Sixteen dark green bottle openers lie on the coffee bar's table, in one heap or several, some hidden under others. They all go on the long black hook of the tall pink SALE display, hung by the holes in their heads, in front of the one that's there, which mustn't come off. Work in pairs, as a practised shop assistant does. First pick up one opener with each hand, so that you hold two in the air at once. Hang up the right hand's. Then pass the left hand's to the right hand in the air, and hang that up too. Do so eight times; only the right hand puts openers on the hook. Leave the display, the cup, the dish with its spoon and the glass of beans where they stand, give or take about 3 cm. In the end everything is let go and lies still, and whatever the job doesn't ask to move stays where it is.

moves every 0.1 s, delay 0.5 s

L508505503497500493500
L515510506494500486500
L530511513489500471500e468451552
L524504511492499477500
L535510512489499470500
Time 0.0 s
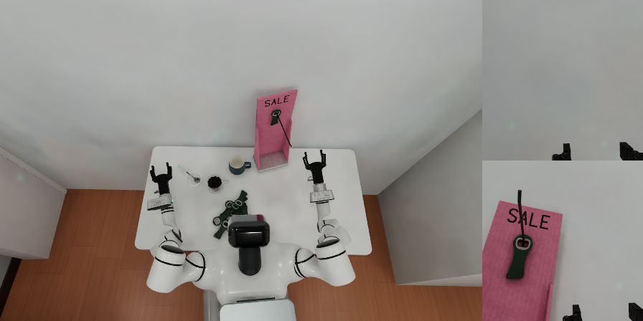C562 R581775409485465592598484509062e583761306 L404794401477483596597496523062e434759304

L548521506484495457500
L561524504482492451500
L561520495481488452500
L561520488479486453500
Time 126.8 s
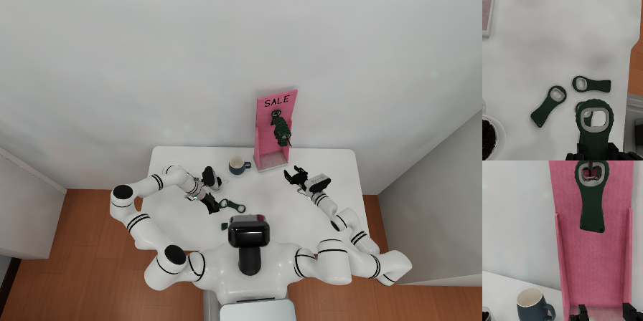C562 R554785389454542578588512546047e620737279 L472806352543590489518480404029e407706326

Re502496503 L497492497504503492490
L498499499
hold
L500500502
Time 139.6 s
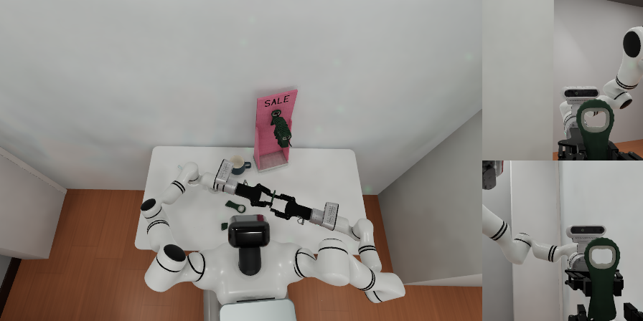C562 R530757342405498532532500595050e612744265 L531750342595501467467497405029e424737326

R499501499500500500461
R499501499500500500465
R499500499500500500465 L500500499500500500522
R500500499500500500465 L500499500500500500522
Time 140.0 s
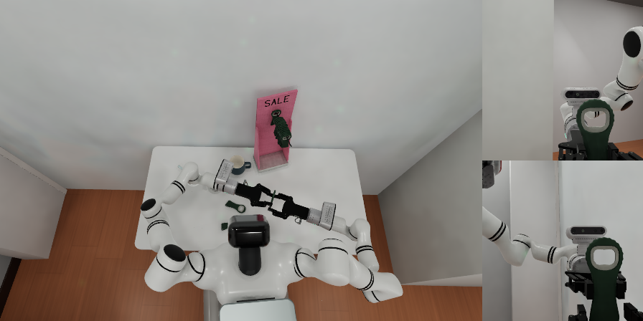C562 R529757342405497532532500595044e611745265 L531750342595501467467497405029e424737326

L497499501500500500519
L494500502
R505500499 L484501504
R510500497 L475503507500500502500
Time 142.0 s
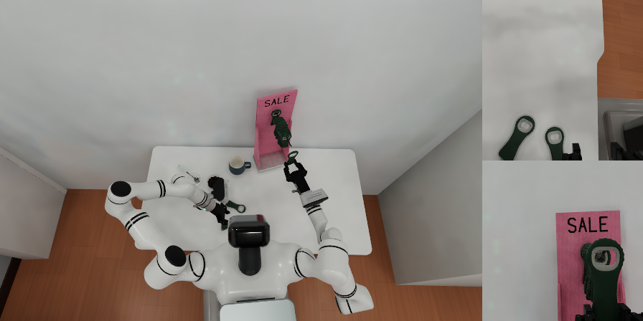C562 R551759388468501595595501532035e590756257 L484802338539592491512486402040e410697328

L488558491502499513500
L502537490500502504500
L501517496e501519497
L499507497e497509497
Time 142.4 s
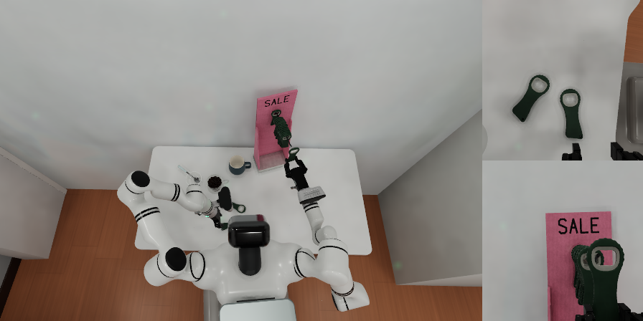C562 R552759391472501596596501528035e589758259 L476815339518598501520498402040e422697336

hold
hold
hold
hold
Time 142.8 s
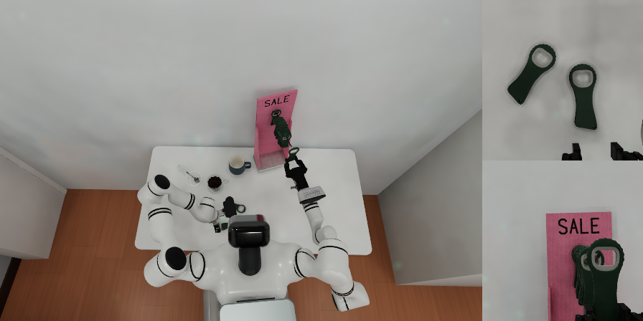C562 R552758391472501596596501528035e589758259 L472833338504600506522505402040e431713339

L507505503498500500500
L515510506497499500500
R498500504 L529517512495499500500
R496500509 L537524514493500500500
R492503516 L531524509495499499500
R490506520500500500490 L517523500497499499500
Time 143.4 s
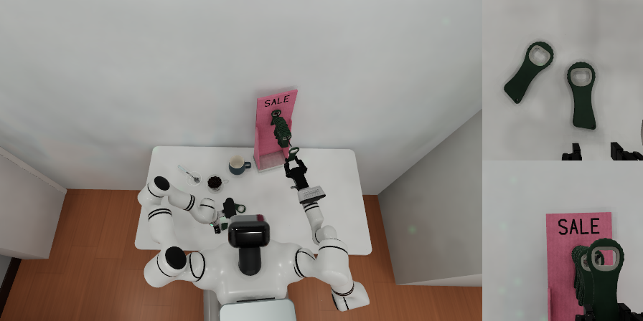C562 R552758391472501596596500528035e589758259 L472835338504600505521504402040e432715339

R489507524 L506518497
R490506526 L503514497
R490504522 L501508498
R491503519 L500504499
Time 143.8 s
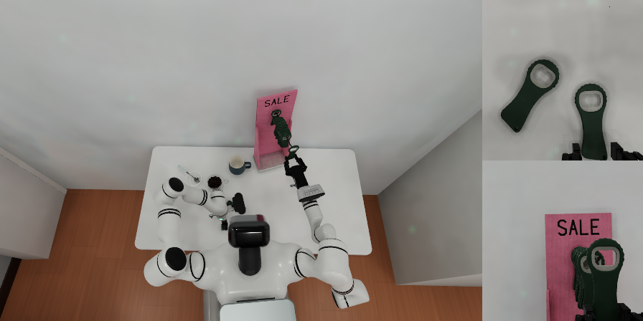C562 R552758394473500596596500527035e589759262 L482842343503600499522498402040e441721340

R495502511 L500501498
R498501504 L500501498
R499500501500500500514 L500501498500500500461
R500501500500500500514 L500501498500500500461
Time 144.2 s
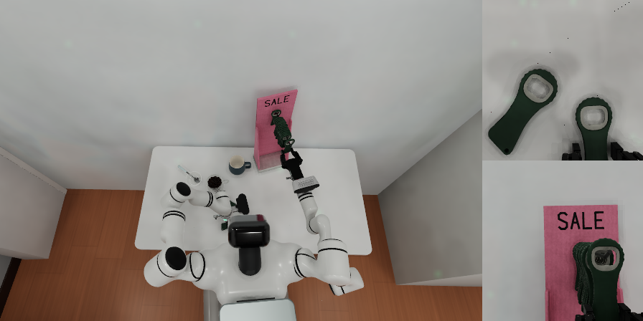C562 R548761403473500596596500527035e588762272 L485848343503600497522496403040e446727338

R502501494500500500512 L500501498500500500472
R504502489 L500500499500500500472
R503505481498500502500 L500489499500500500472
R502508475496500503500 L500479499
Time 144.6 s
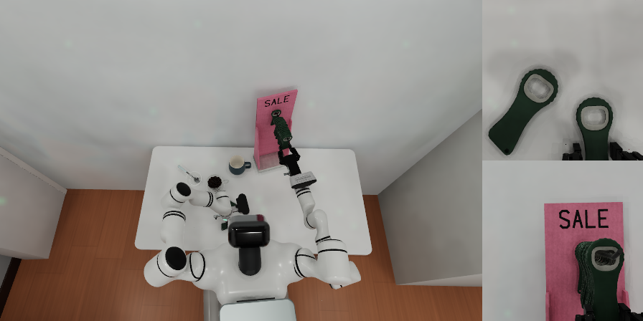C562 R547761407473500596596500527035e587763276 L485848343503600497522496403034e446727338

R488520480486499513500 L499458504e484471507
R475532488476499521500 L498443505501501499490e479461507
R461540493468501527492 L491443508501504492490
R454544496463504531492 L484449509500507487490
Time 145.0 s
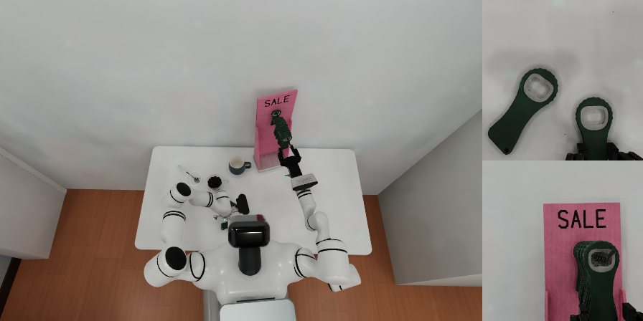C562 R548762404473500596596500527047e587763274 L485848342503600497523496403029e445726339

R448544492461508532494 L476457509499509479490
R466524493477505518500 L481474507500505483490
R464522491477506518500 L475481506499502484490
R479517496483506513500 L486482503500505485490
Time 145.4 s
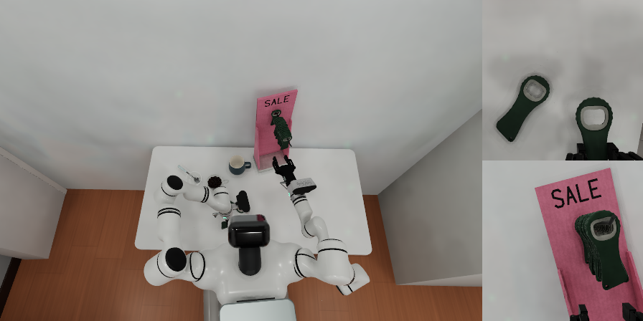C562 R540772398471517594592530523046e593761274 L486831341507600495519494402029e438716340

R466524488477509517500 L475476505499503482490
R480516492483508511500 L480477502501505484490
R466524484476510516500e473500525 L472470503500504479490
R480515492483509511500e489496524 L481477499500505484490
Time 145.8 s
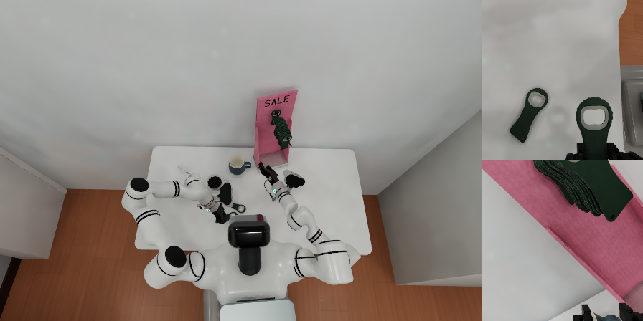C562 R525787396468544584574567494039e589763289 L481816343530595491502490401029e416707332

R471520485477512511500 L477475502500501485490
R464527480467522517500 L477464501503507480490
R450531467461526518500 L479475503501502485490
R453526468462527514500e468472551 L491490499499500493490
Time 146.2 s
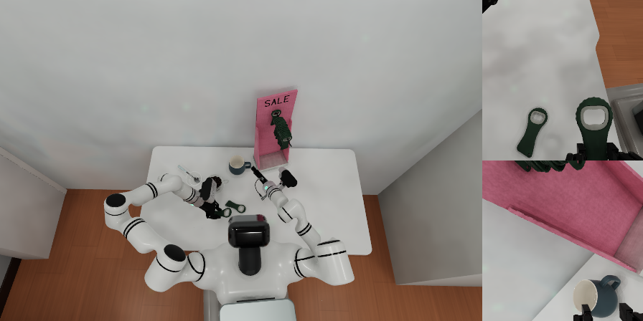C562 R516796393467559573555575464039e577765296 L475806345552584487487493401029e402710320

R459523470464530509500 L499496499
R464522470464531505500 L500498501
R467531471470527502500
R472540475476523500500
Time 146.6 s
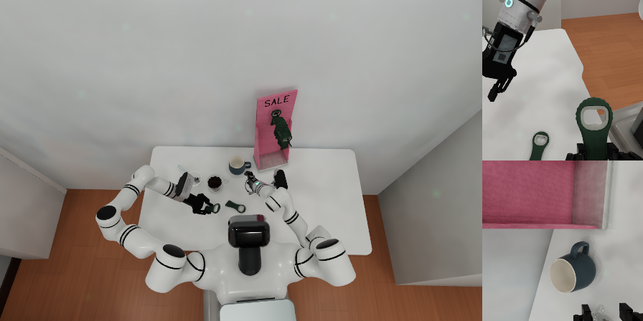C562 R502808385468580550515557419039e564761310 L465793347572568484478500402029e397715313

R484534486486513500500
R491522495495505500500
R497511499
R499503500
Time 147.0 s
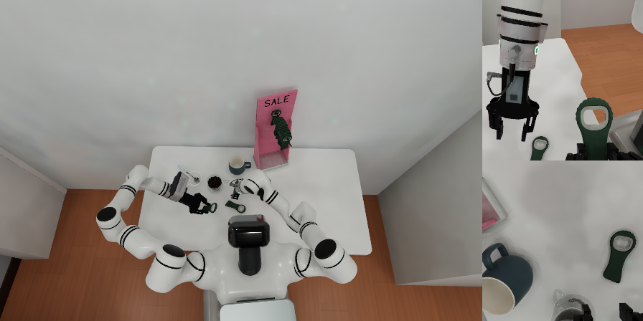C562 R487820373473595518468509406039e551749325 L464792347573566483478500402029e397716312

hold
hold
hold
R506507499501500500500
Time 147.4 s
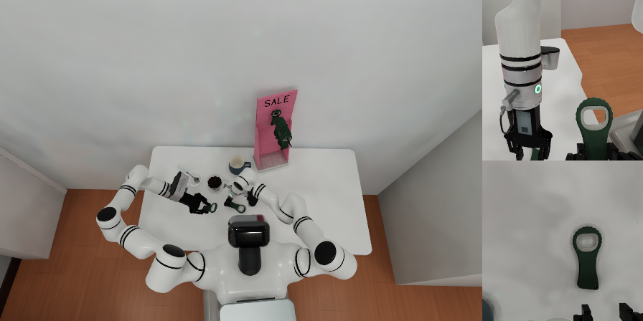C562 R483831369475596509457497410039e544742329 L465792347573566483478500402029e397716312

R512514498502500500500
R520526496503500499500
R523533495503500499500
R515530497
R505524500
R498515502
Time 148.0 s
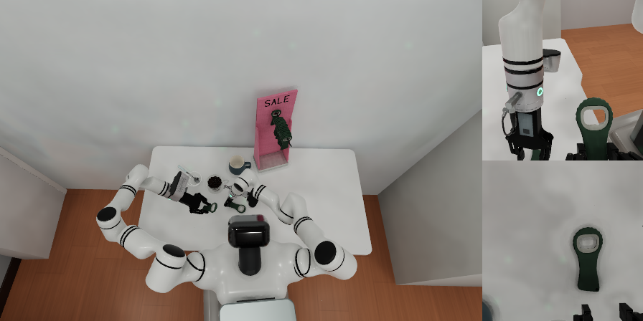C562 R483833369475596510457498410039e545743329 L465792347573566483478500402029e397716312

R498509502
R498504502
hold
R500501501501500500460
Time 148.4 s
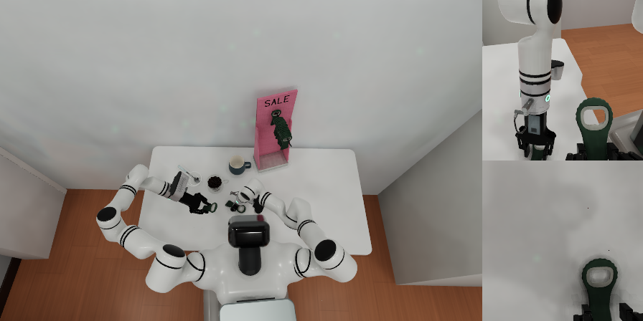C562 R490844367476596513457501410039e550748326 L465792347573566483478500402029e397716312

R500501500501500500460
R500501499500500500471
R500501500500500500471e502497504
R501500500500500500471e502497504
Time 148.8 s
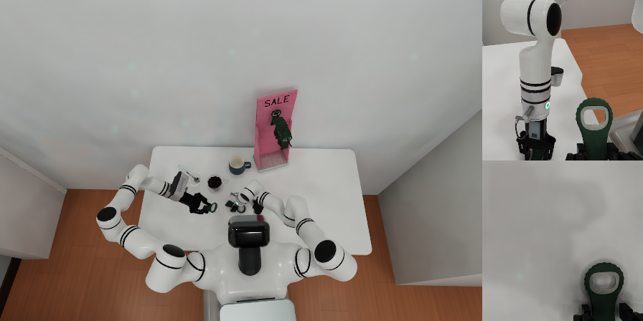C562 R490848368476596513457501410039e548746328 L465792347573566483478500402029e397716312

hold
hold
hold
hold
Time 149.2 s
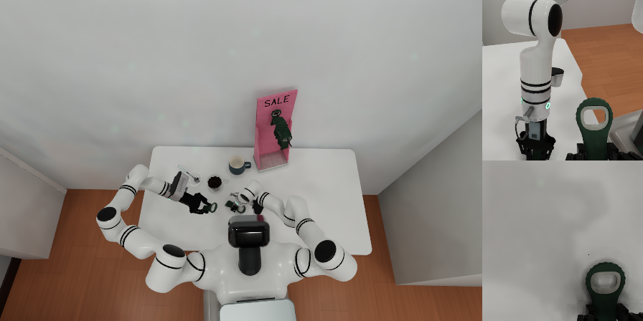C562 R489848368476596514457502410029e548746328 L465792347573566483478500402029e397716312

R501495500
R501490500
R501478501
R502469501
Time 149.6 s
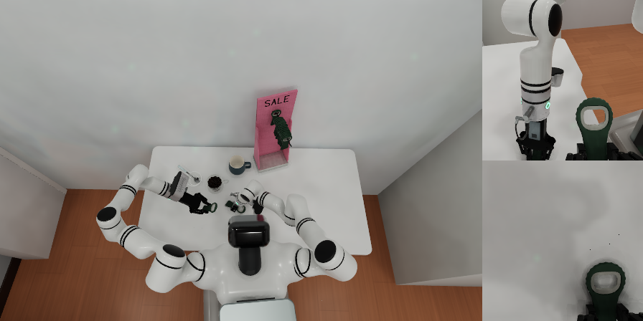C562 R490848368476596514457502410029e548746329 L465792347573566483478500402029e397716312

R508461503504493504490
R513458504508487508490e557490516
R527453507517478513490e586490507
R533446509525470519490
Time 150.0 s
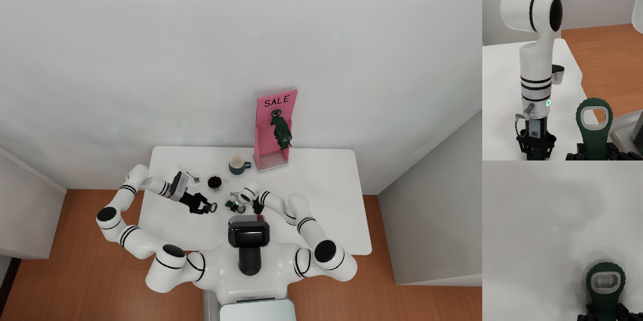C562 R490845367476596513457501410029e552745330 L465792347573566483478500402029e397716312

R542446512532469516490
R545447513536471513490
R542446512540473507490
R544447514542478503490
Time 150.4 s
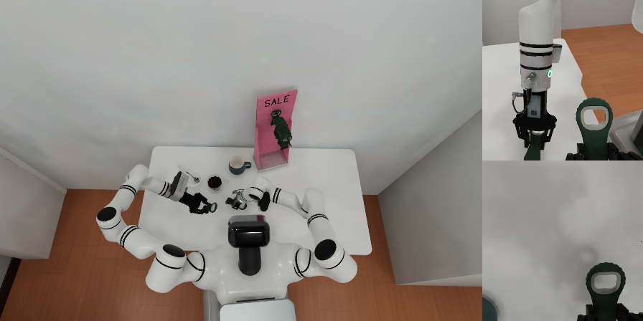C562 R491828367465592517471507405029e569742333 L465792347573566483478500402029e397716312

R540449512545481497490
R541452513546484493490
R539454513546488487490
R539458515546491482490
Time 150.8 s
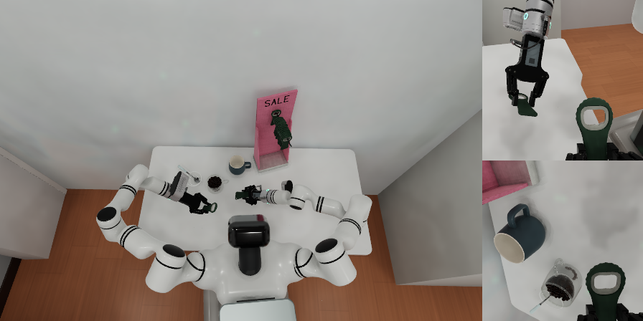C562 R505806370437570534510551414029e604735322 L465792347573566483478500402029e397716312

R537460515545495476490
R537462516545498471490
R535462517543502467490
R536465520542506463490
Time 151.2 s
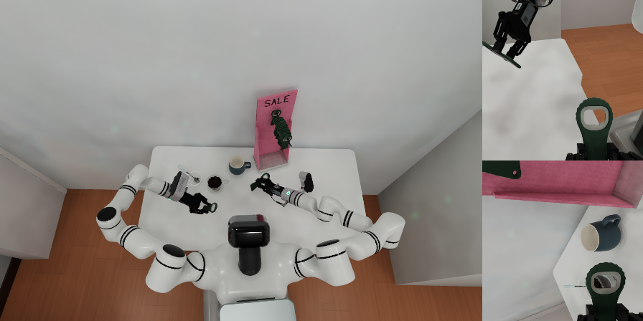C562 R521784376430547554535588469029e621728303 L465792347573566483478500402029e397716312

R533466521536510465490
R531468520530514468490
R521476514519512480490e477529487
R512484509510509491490e479525489
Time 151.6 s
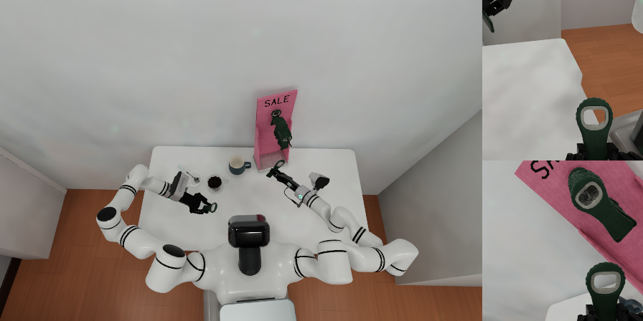C562 R537767383442531575570566527029e623732284 L465792347573566483478500402029e397716312

R505493504503505499490
R500496501
R498499499
R497499499
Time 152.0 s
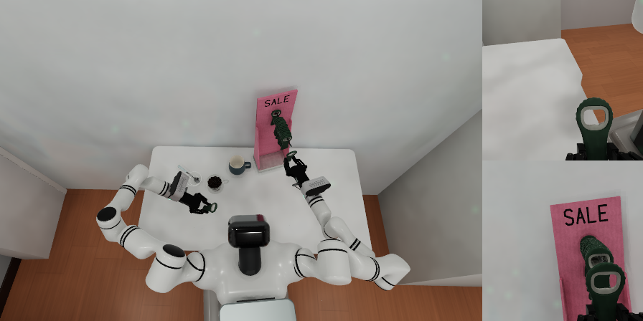C562 R551755390466516593594506533029e617740276 L465792347573566483478500402029e397716312

R497499499
R497499499
R498499500
hold
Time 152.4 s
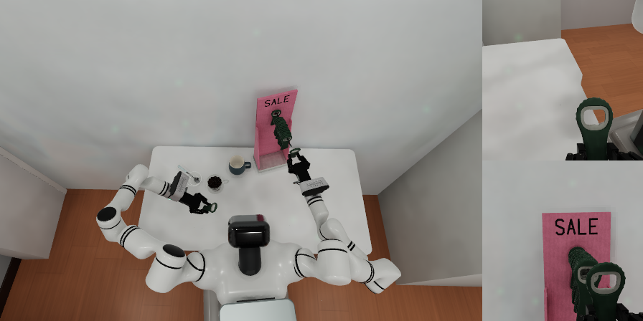C562 R553752392473512596596500527029e613746275 L465792347573566483478500402029e398716313

R497499504 L509495499499500498490
R495500508501499499490 L517489499498501495490
R494503517 L538476499497503489490
R492505523501500498490 L553468499496503484490
R492506523 L562462498495504481490
R492507521 L563462496494504481490
R495505516 L565460497495504481490
R496501511 L565460496495504481490
R499500506 L565460497494504481490
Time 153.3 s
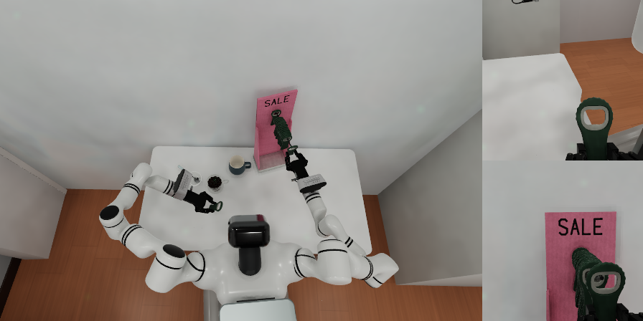C562 R551753397472512595596498528029e612747279 L475785346579557480477499403029e400718315

R501500503 L564461497494504481490
R502500502500500500516 L559464497495503482490
R502500501500500500516 L553468496495503484490
R504501495500501500514 L534480497497502490490
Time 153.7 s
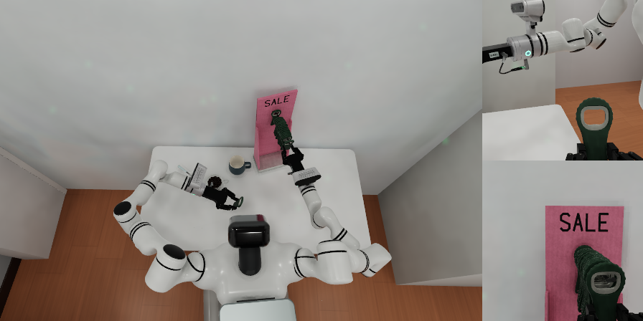C562 R549755404472511595596497528029e610749286 L500770344590533472471497404029e408726321

R507502489 L519489497499501495490
R505503479500497500500 L507496500
R502505472500494501500 L503498500
R494505462500486501508
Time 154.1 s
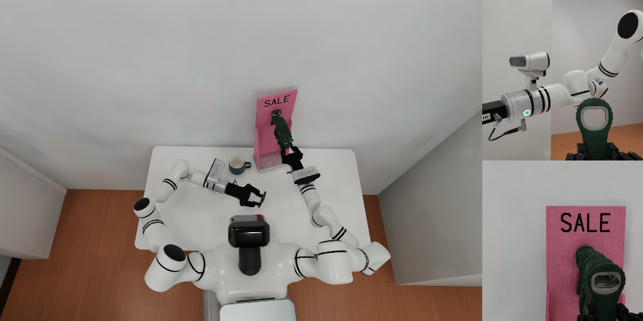C562 R548755405472511595596497529035e610750287 L523754343594507466467497406029e420734326

R485506455500478502508
R482507446501472501505
R482509441501470502500
R485507434501469503500
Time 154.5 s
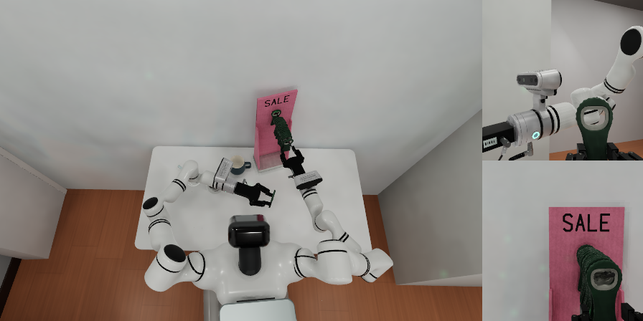C562 R549755399469510594595498531044e611749280 L530750342594500465465497406029e425736328

R489504431501469504500e514483499
R495502430501470504500e518480507
R499501430501471503500
R501501447501479502500
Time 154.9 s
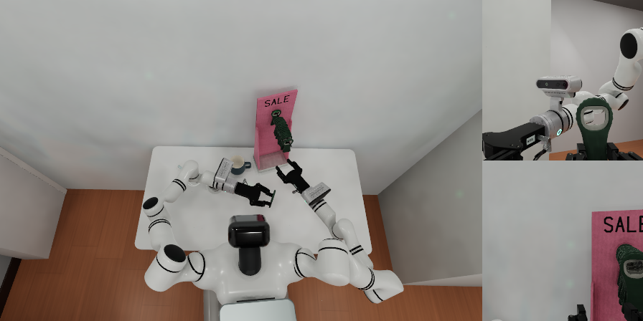C562 R541756380440507579580499561051e612744266 L530750342594500465465497406029e426736328

R502501465500486501500
R502500485500493501500
R502500496
R501500500
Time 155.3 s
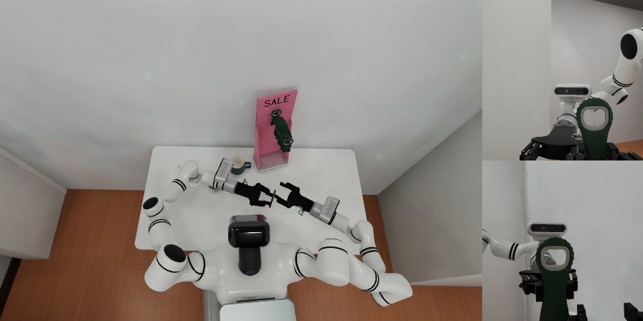C562 R536757352412502547547500589051e615739264 L530750342594500465465497406029e426736328

hold
hold
R496500501
R492500502500500501500
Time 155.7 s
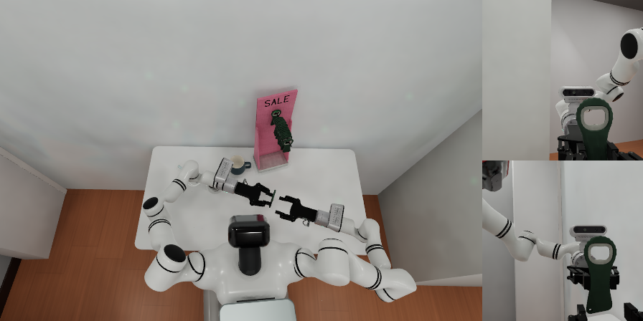C562 R536757340405500530530500595051e618737266 L530750342594500465465497406029e426736328

R484499504501501503500
R478499506502501504500
R483498504501500503500
R490498503
R496500501
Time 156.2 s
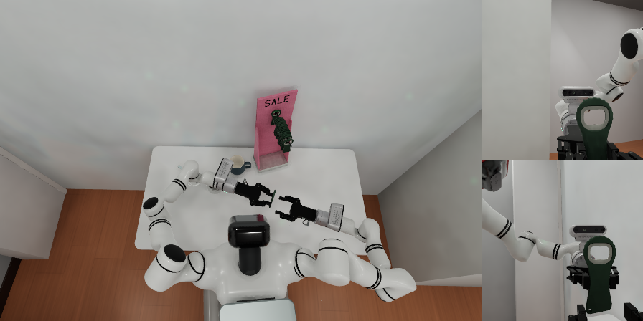C562 R535757340405499530530500595051e617738267 L530750342594500465465497406029e426736328

R498500500
R499500500500500500460
R499500500500500500460
R499500500500500500460
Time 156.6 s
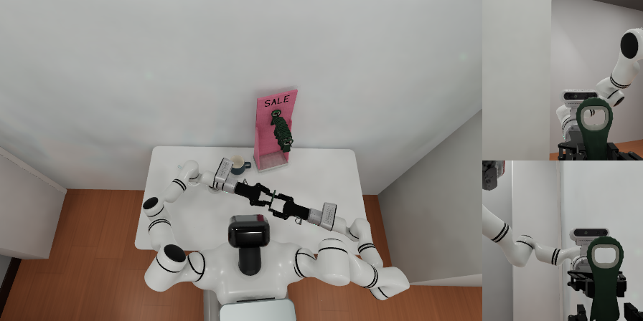C562 R529757342405495531531500595051e615741268 L530750342594500465465497406029e426736328

R499500499500500500465
R499500499500500500465 L500500500500500500522
R499500500501500500465 L500500500500500500522
R500500500 L496500502500500500519
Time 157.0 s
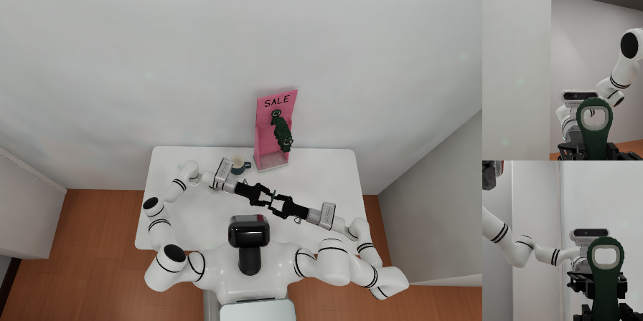C562 R528757342405495531531500595035e615742268 L530750342594500465465497406029e426736328

L493500503
R507501498 L481503505
R513501497 L472504507500500502500
R519501506499505500490 L461515507502499507500
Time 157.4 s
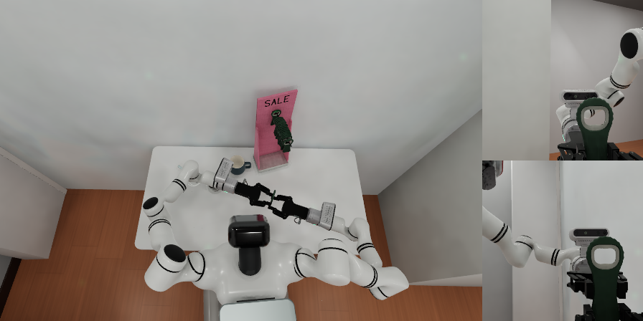C562 R528757342405495531531500595035e615742268 L530750342594500465465497406039e426736328

R521501516499510500490 L455525505503498512500
R521502536499521499490 L447536503504496517500
R521502553499530499490 L442541500505496519500
R520501561499534499490 L439544501506496521500
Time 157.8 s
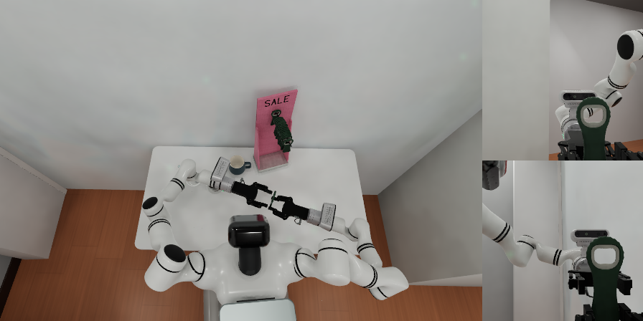C562 R530757341405495531531499595035e614742267 L524751344593500465465497407050e423735327

R521502564499535499490 L439543501506496521500
R522501564499535499490 L439542501506496520500
R521501563498535500490 L438543500505496520500
R518499552499529500490 L441541499505495520500
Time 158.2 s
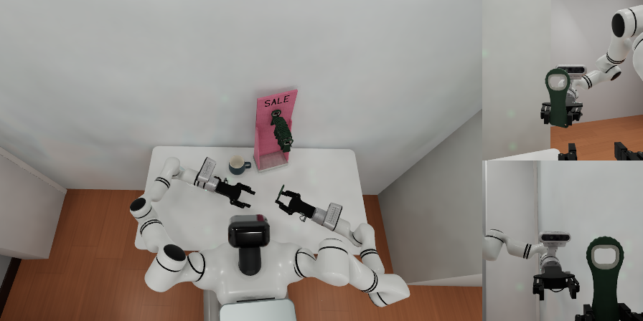C562 R538758354416496555555500584035e610743261 L506763345592521468468497405050e414730324

R514497542500523500490 L444539499505496519500
R507498524500513500490 L458529499503497514500
R501497510500505501490 L471519499502498509500
R500499503 L486508499501499504500
